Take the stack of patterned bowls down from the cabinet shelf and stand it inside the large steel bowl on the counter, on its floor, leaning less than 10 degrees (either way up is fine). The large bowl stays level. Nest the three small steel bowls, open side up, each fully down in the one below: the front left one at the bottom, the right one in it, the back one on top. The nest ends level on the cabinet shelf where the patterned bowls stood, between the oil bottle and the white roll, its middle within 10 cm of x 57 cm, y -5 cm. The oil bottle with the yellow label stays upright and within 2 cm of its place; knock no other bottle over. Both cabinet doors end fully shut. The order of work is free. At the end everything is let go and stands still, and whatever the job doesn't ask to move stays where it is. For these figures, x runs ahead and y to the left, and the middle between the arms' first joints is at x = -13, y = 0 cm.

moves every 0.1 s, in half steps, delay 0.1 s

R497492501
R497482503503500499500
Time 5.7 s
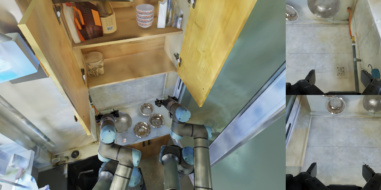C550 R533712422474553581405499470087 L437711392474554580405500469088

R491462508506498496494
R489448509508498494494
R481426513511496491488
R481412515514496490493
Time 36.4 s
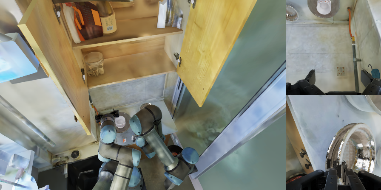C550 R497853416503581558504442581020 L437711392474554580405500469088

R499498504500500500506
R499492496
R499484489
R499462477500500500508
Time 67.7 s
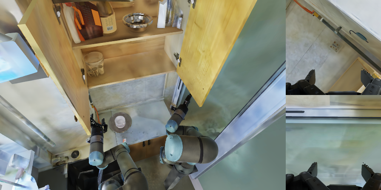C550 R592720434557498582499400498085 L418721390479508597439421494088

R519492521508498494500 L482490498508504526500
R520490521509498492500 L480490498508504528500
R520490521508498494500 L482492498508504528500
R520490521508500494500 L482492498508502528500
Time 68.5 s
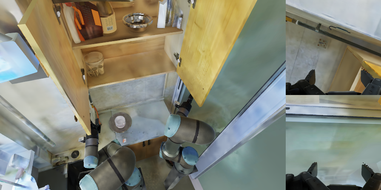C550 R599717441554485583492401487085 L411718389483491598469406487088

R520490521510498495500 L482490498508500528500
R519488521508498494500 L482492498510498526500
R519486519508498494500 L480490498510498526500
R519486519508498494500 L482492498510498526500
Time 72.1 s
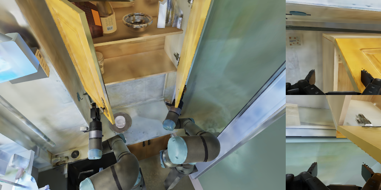C550 R572696436541474587490404476085 L422696397487475596504403475088

R466500500500496500500 L518500514
R469500498500494500500 L519502512
R479498500 L512502508
R479498501 L511500510
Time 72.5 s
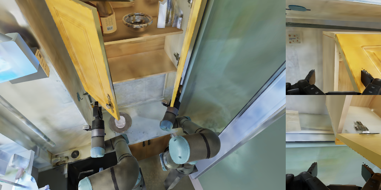C550 R567696436538474589490403476085 L425696399487475596504403475088

R475498505500498500500 L512500514
R467500506 L517500518
R468500507500496500500 L515502518
R467500506500494500500 L515500518
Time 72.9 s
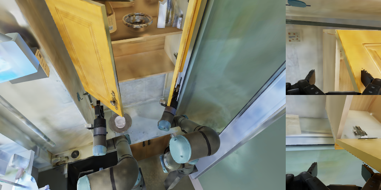C550 R562696437537474589491403476085 L427696402487475596504403475088

R468498507 L515500518
R467498506500496500500 L515500518
R471500505501496498500 L512500516
R472500508 L513500519
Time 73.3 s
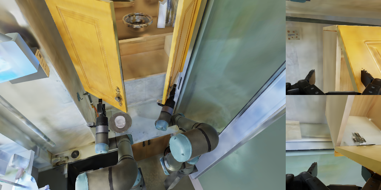C550 R556696438534474590491403476085 L430696405487475596504403475088

R471500512500494500500 L512500523
R466500514500494500500 L513500525
R468500513500494500500 L513500525
R468500513500494500500 L513500525
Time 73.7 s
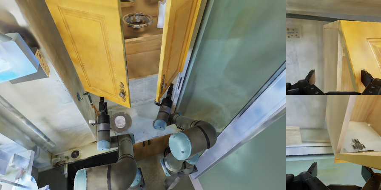C550 R551696440531474591492404475085 L432696409487475596504403475088

R470500514500494500500 L513500525
R473500512500494500500 L510500522
R472500516500494500500 L509498524
R474498517502494501500 L507498525
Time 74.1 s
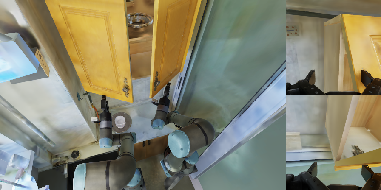C550 R546696442528474592493403475085 L434696413487475596504403475088

R472500520500494500500 L507500530
R472500520500494500500 L508500528
R472500520500492500500 L507500530
R472500520500492500500 L506498527
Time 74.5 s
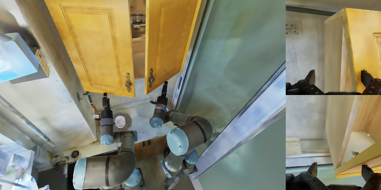C550 R541696446524474593494404474085 L435696418487475596504403475088

R478500516 L505500523
R479500519500496500500 L504500520
R481500519 L501500521
R483500520500494500500 L501498521
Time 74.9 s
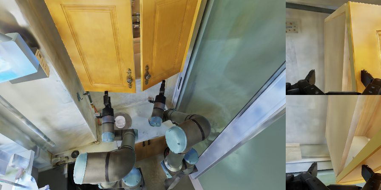C550 R537696449521474594495404474085 L436696422487475596504403475088

R486500517 L502498520
R487500515500496500500 L501500517
R487498515500496500500 L501500517
R489500513 L500500513
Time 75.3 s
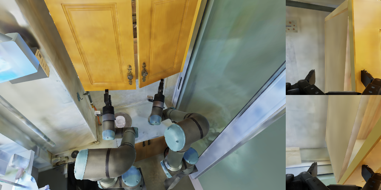C550 R534696452518474595495404474085 L436696426487475596504403475088

R489500513 L500500513
R492500510500498500500 L500500513
R491500510 L501500511
R493500508 L501500509
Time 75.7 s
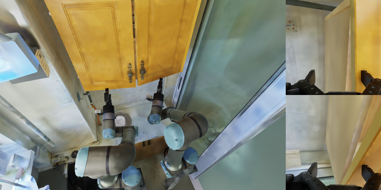C550 R533696454517474595496403474085 L436696427487475596504403475088

R493500508500498500500 L501500509
R496500505 L500498506
R496500507 L500500506
R496500505 L500500506
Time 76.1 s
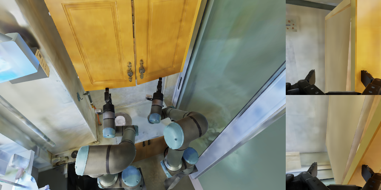C550 R532696455516474595496403474085 L436696429487475596504403475088

R496500507 L500500506
R496502505500498500500 L501498504
R496502507 L500500506
R496500505 L500500506
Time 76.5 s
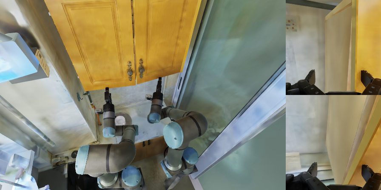C550 R531696456515474595496403474085 L436696429487475596504403475088

R498500506 L500500506
R498500506 L501500504
R496500505 L500500506
R496500505502498501500 L500500506
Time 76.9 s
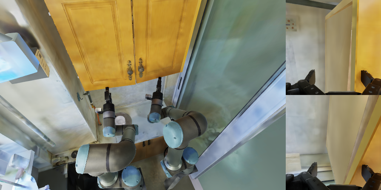C550 R531696457515474595496403474085 L436696430487475596504403475088

R496500505 L500500506
R496500507 L499500504
R496500505 L498500506
R498500506
